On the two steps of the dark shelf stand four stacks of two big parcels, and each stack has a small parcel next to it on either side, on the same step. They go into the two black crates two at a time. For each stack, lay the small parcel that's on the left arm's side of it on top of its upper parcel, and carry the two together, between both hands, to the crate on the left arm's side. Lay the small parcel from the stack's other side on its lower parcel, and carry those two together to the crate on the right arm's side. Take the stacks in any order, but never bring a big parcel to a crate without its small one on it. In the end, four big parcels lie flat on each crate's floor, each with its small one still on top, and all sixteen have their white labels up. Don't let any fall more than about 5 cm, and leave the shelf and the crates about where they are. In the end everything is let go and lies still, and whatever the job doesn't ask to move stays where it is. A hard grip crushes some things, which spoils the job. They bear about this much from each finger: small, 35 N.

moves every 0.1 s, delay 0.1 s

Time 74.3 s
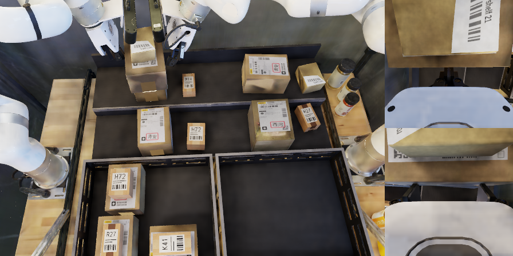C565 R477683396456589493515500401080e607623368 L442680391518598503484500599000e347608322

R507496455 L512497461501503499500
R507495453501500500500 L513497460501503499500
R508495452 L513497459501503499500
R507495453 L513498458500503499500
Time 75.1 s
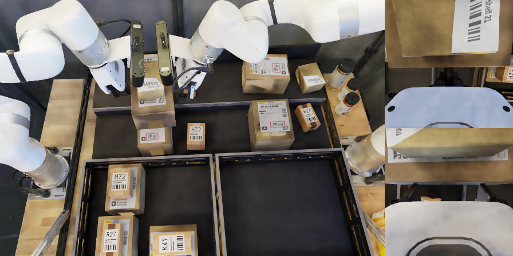C565 R486683362458591495512500401080e617612353 L451680358519598502489500599000e338612319

R507494455501500501500 L513497460
R507494456 L512497460501503499500
R507495456501500501500 L512497460501503499500
R508495456501501500500 L512498460
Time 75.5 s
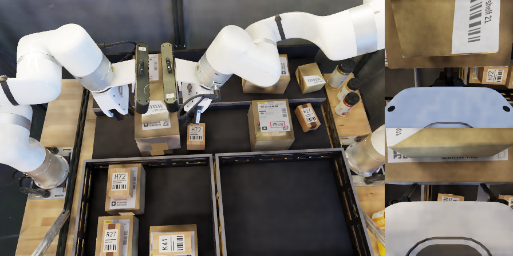C565 R490683344459591496510500400080e620609346 L455680341518598501491500600000e338612320

R508500458 L511502461501503500500
R507504460501500500500 L511506462
R508512461 L510513464
R507516463 L509518465500502500500
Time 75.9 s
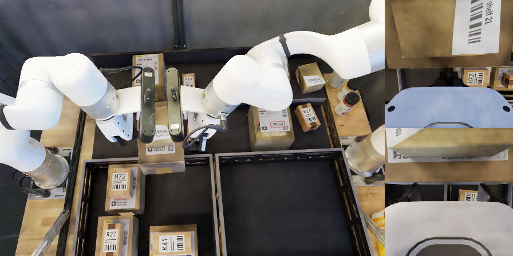C565 R494686328460592498508501400080e622608341 L459683325518598502493500600000e341611321

R507520463500500500500 L510522466
R507522463 L510524466
R506522466500500500500 L509524468
R506522468 L509523469501502499500
